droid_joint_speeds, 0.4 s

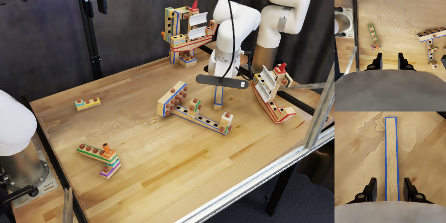R joints 25 2 -6 49 -13 71 -18, -50 -209 100, 32 -32 -89, -73 -68 -2, 42. L joints 196 27 -190 80 -5 107 90, -1 240 451, 0 0 -100, 11 -99 0, 30. Camera -679 499 700, 63 -45 -64, -58 -82 0

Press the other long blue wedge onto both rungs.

[-0.04, 0.13, -0.01, -0.19, -0.06, -0.23, -0.02, 0.53, 0.00, 0.00, 0.00, 0.00, 0.00, 0.00, 0.00, 0.65]
